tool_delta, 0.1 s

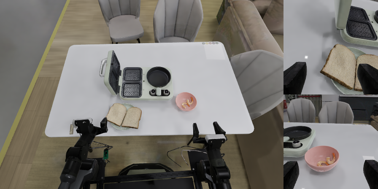R 299 775 265, -5 12 99, 100 -2 5, 83. L -243 788 298, 13 51 85, 98 -19 -4, 67. Camera 957, -2 87 50, 100 2 0

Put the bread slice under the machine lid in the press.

L495502518492481494492
